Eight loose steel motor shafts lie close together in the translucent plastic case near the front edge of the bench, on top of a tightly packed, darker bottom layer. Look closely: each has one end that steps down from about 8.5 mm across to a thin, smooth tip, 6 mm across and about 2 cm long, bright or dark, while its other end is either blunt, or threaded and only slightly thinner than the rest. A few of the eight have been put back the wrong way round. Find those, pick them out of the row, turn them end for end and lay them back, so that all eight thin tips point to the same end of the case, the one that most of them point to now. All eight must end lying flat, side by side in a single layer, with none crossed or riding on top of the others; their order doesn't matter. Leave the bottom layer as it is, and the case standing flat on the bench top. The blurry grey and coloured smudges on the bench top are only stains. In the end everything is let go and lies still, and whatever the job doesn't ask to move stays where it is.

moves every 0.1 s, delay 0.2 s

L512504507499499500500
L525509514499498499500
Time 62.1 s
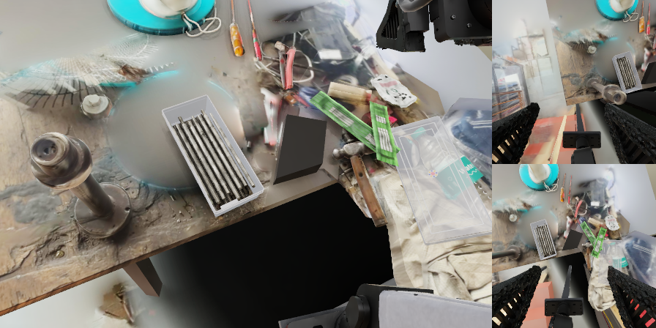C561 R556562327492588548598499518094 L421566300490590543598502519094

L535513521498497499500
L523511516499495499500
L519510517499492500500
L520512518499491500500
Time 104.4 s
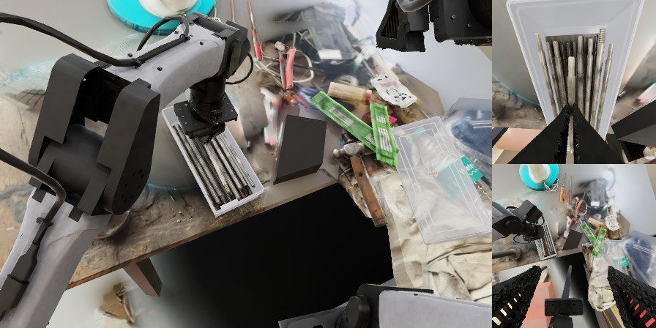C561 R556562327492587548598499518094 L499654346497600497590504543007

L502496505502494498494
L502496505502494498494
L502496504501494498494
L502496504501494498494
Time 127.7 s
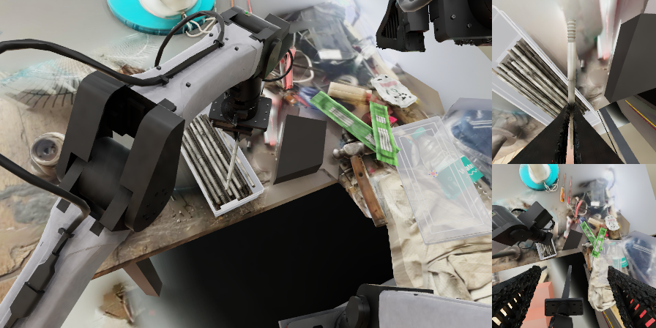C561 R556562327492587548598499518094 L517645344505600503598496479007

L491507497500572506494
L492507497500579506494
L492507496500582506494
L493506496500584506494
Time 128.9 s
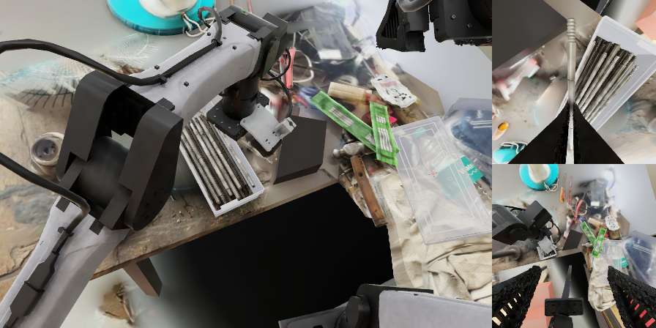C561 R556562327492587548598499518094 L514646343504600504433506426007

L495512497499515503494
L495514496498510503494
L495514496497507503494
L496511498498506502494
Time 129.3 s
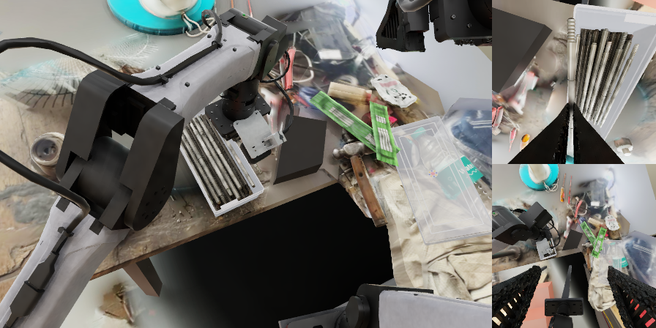C561 R556562327492587548598499518094 L513648343504600503417505445007

L496512498498505502494
L496514498498503502494
L495516496497502503494
L494515496497501503494
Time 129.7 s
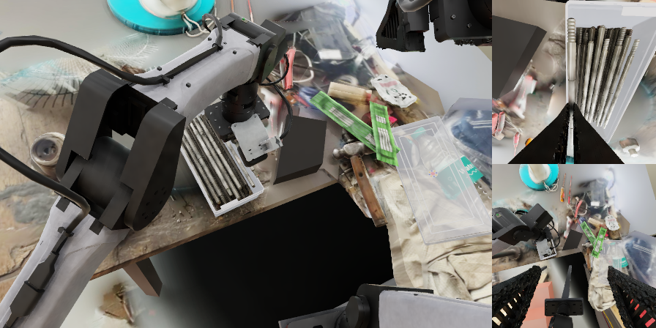C561 R556562327492587548598499518094 L513649343504600504413505450007

L494515495497500503494
L494515495496500503494
L494513495496500503494
L495510496497500503494
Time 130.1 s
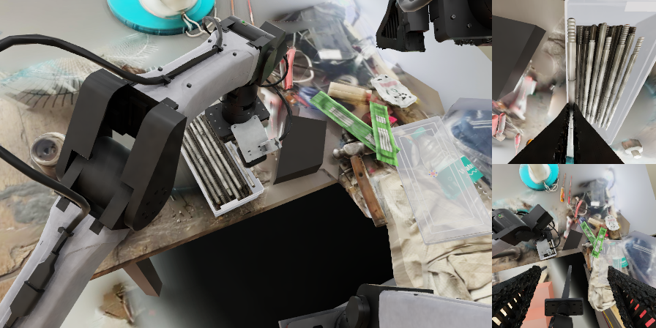C561 R556562327492587548598499518094 L513650343504600504413506451007

L495510496497500503494
L495509496497500503494
L495509496497500503494
L495509496497500503494
L495509496497500503494
L495509496497500503494
L495508497497500502494
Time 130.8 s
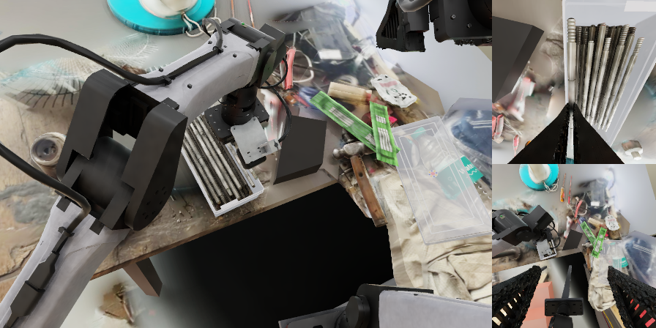C561 R556562327492587548598499518094 L513651343504600503413505451007

L496504497
L496499497
L497497498
L497497498
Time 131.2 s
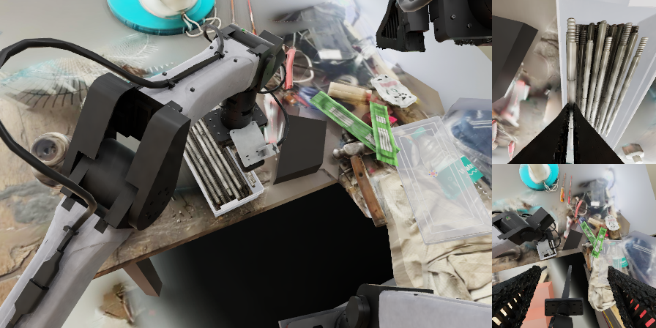C561 R556562327492587548598499518094 L513654343503600502413503451007

L497497498
L497497498
L497498498
L497498498
L496498497
L496499497
L496499497
L496499497
L496499497
L496499497
L496499497
L497499497
L498499498
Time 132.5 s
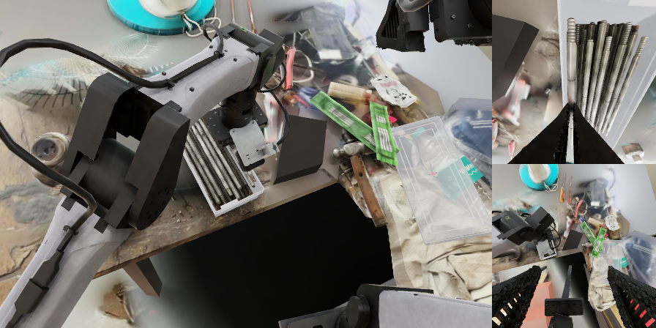C561 R556562327492587548598499518094 L513653343502600502413503451007

L500499499
L500499499
hold
hold
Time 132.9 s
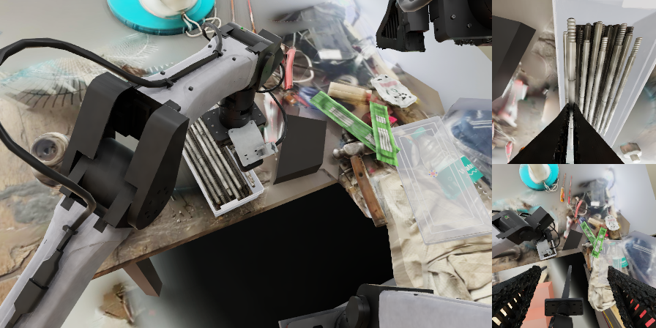C561 R556562327492587548598499518094 L512653342502600501413502450007

hold
L500505498
L499510497
L499510497
L501509500
L504506504503500498494
L504507505504500498494
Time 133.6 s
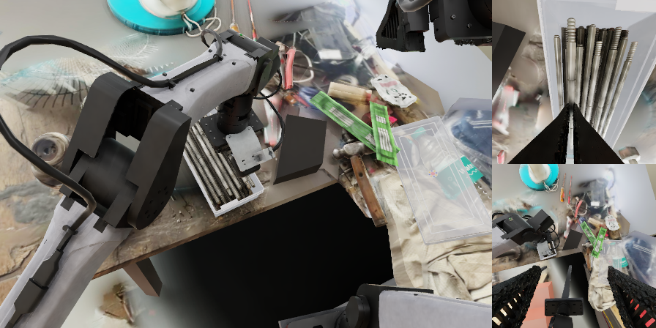C561 R556562327492587548598499518094 L511656340500600498413499450007

L503505504503500498494
L504504505503500498494
L504503506504500498494
L504503505504500498494
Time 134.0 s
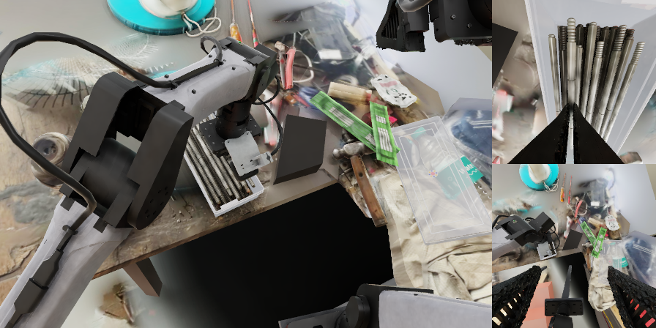C561 R556562327492587548598499518094 L510659339500600498413499450007

L503504504503500499494
L504501505503500499494
L504501505503500499514
L504501505503500498500
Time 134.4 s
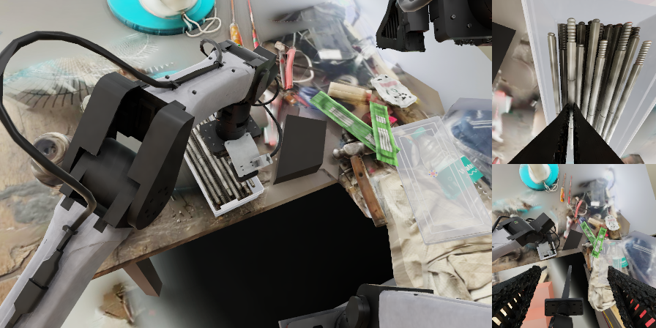C561 R556562327492587548598499518094 L510660340500600498413499450007

L504501505503500499500
L503501504503500499491
L503501504502500499490
L503501504502500499494
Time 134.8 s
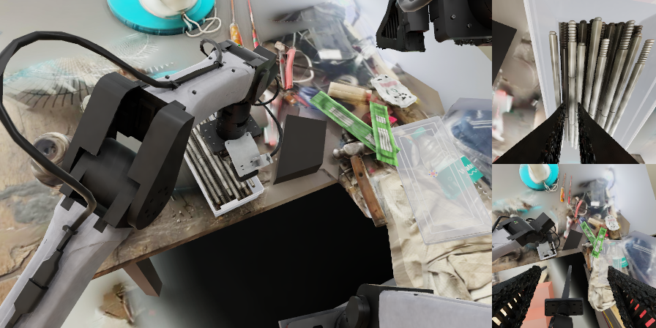C561 R556562327492587548598499518094 L511660340501600499413500450016

L503501503
L503501503
L503501503
L503501503
L503501503
L503501503
L503501503
L503501502
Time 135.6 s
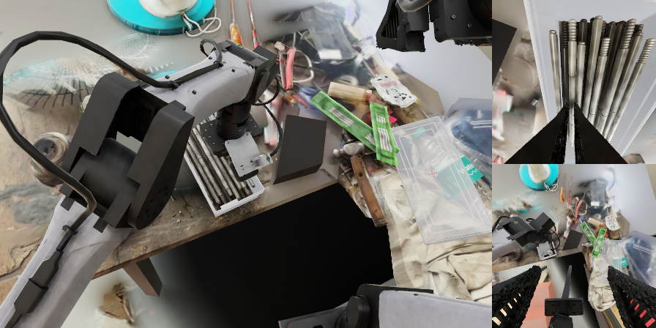C561 R556562327492587548598499518094 L511660340501600499413500450010

L502501501
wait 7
L503489503502500499500
L504477506504500498500
L504467506504500498500
L503457505503500498500
L500445498
L495436489501500499500
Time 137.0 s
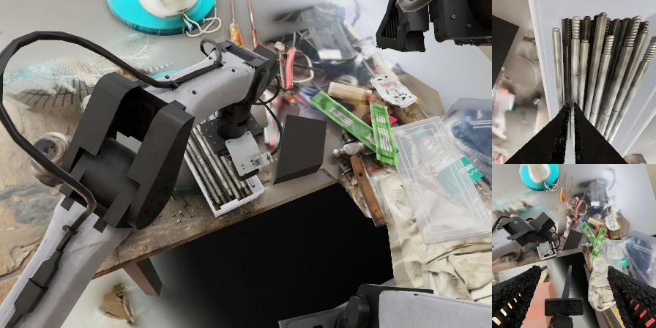C561 R556562327492587548598499518094 L511660341501600501413502450010

L491431480500500500540
L490430476499500500540
L490440476500500500527
L492450477500500500507
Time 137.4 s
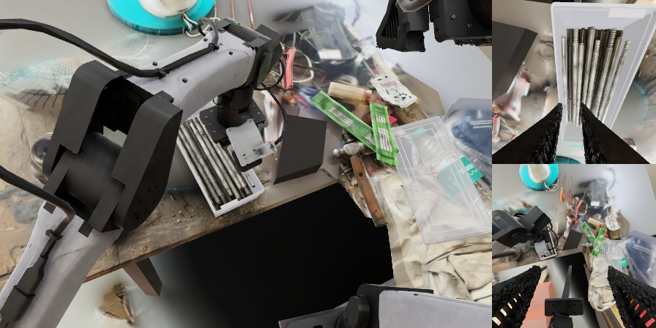C561 R556562327492587548598499518094 L510645340503600503413504450049

L493463479
L495470482
L496479485
L497484487498499501500
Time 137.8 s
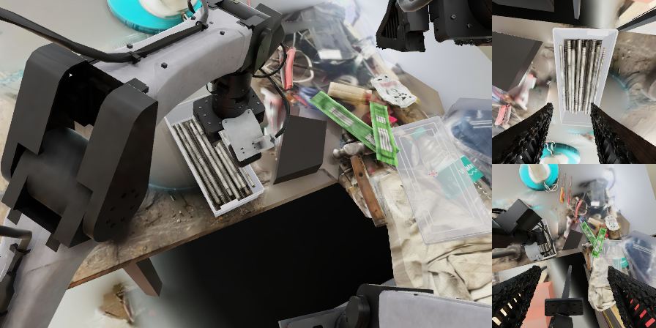C561 R556562327492587548598499518094 L509637337503600504413505451056

L498487489
L499488490498499501500
L498490490
L499489491
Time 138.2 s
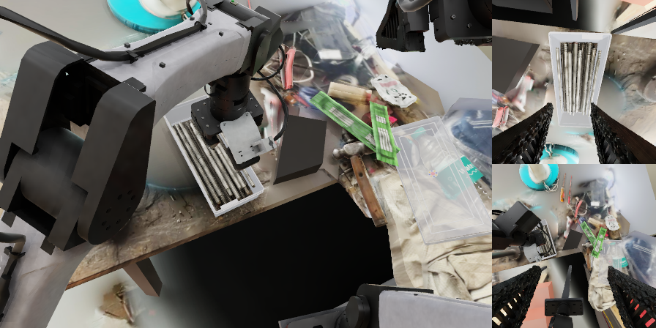C561 R556562327492587548598499518094 L508637335502600502413503451056

L499489491
L499489491
L499489491
L499489491
L499489491
L499489491
L499489491
L499489491
L499489492
L499489494
L499489497
L499489499
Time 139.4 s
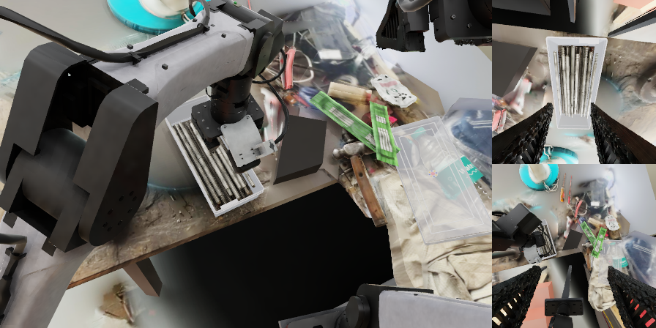C561 R556562327492587548598499518094 L508637333501600500413501451056

L499489499
L499489500
L500491500
L500494500
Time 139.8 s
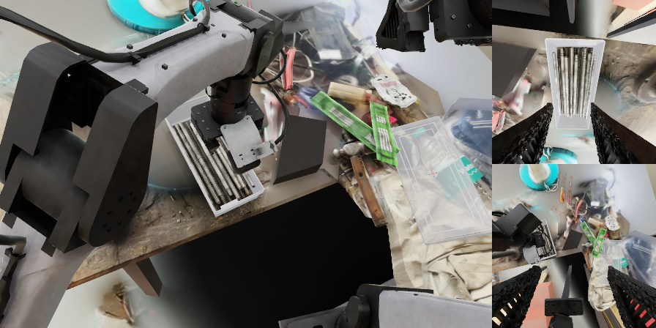C561 R556562327492587548598499518094 L508637333501600500413501451056

L499495500
L499495500
L500495500
L500495500
L500495500
L500495500
L500495500
L500495500
L500496500
L500498500
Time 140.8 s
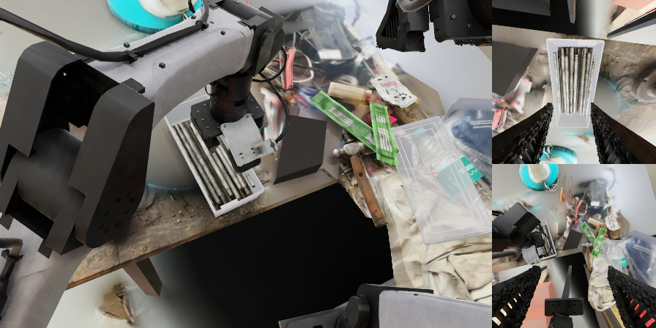C561 R556562327492587548598499518094 L508635332501600500413501450056

hold
hold
L499502499
hold
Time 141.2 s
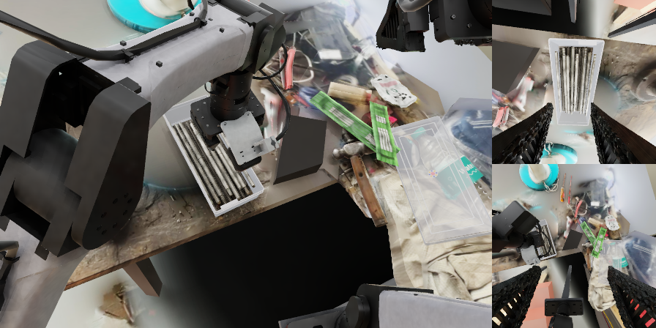C561 R556562327492587548598499518094 L508634333502600501413502450056

hold
hold
hold
hold
hold
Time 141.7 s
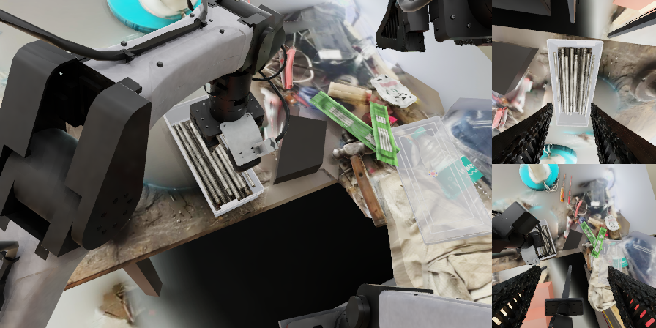C561 R556562327492587548598499518094 L507635332501600501413501450056

hold
hold
hold
hold
